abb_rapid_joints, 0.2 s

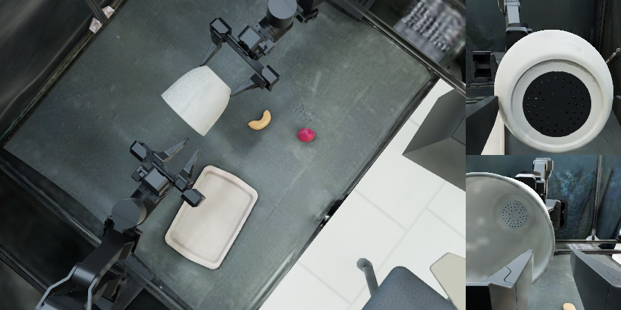R joints 15 78 11 74 13 -2, -29 -117 210, 4 99 11, 100 -4 1, 28. L joints -14 90 32 59 -5 0, -72 35 223, -12 -99 3, -99 12 0, 83. Camera 133 -168 1410, -7 8 -99, 78 63 0
T_ROB_R: MoveAbsJ [14.9,78.5,11.4,73.7,13.3,-2.4], vmax, fine, tool0;
T_ROB_R: g_MoveTo 28.4;
T_ROB_L: MoveAbsJ [-14.1,90.0,32.1,59.4,-4.6,0.2], vmax, fine, tool0;
T_ROB_L: g_MoveTo 83.1;

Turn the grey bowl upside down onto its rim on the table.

T_ROB_R: MoveAbsJ [15.6,57.3,6.7,50.7,14.0,-1.6], vmax, fine, tool0;
T_ROB_R: g_MoveTo 28.1;
T_ROB_L: MoveAbsJ [-14.5,86.7,36.9,42.9,-4.3,0.1], vmax, fine, tool0;
T_ROB_L: g_MoveTo 75.9;
